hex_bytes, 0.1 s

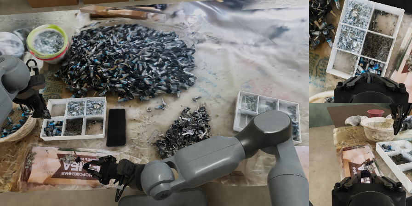R -237 822 171, -82 53 21, 25 0 97, 22. L -407 810 356, 1 100 0, 33 0 -94, 8. Camera 931, 0 89 46, 100 0 0

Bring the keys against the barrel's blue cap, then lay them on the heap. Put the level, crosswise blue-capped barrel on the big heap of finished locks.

800800800800800800FFF7F780780E80080281376B
